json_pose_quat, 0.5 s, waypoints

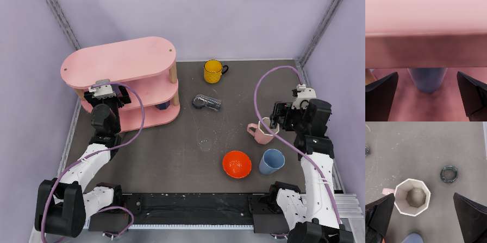R 281 -335 205, 86 2 -51, 1 -100 -2, 88. L 377 314 264, 97 21 9, 21 -98 0, 88. Camera -165 10 960, 49 4 -87, 1 -100 -4
{"right": {"position": [0.281, -0.335, 0.205], "rotation": [0.013, -0.870, 0.003, -0.493], "gripper": 0.088}, "left": {"position": [0.377, 0.314, 0.264], "rotation": [0.080, -0.670, -0.073, -0.735], "gripper": 0.088}}

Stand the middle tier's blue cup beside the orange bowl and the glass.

{"right": {"rotation": [0.013, -0.869, 0.003, -0.494], "gripper": 0.089}, "left": {"position": [0.397, 0.318, 0.261], "rotation": [0.080, -0.669, -0.073, -0.735], "gripper": 0.089}}
